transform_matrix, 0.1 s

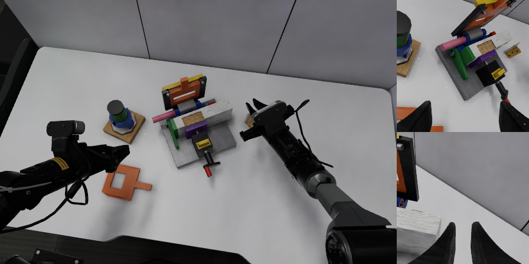R 489 -126 160, 78 53 -34, 60 -78 16, 13. L 287 177 233, 62 -39 -68, -4 -89 46, 60. Camera 101 -46 870, 38 6 -92, 16 -99 0
right matrix: 0.184 0.600 0.778 0.489 0.326 -0.784 0.527 -0.126 0.927 0.157 -0.340 0.160; gripper: 0.013
left matrix: 0.785 -0.044 0.618 0.287 0.255 -0.886 -0.388 0.177 0.565 0.462 -0.684 0.233; gripper: 0.060

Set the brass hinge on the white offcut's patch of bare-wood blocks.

right matrix: 0.258 0.626 0.736 0.487 0.332 -0.773 0.541 -0.142 0.907 0.105 -0.407 0.121; gripper: 0.012
left matrix: 0.784 -0.043 0.619 0.287 0.257 -0.886 -0.387 0.177 0.565 0.462 -0.683 0.233
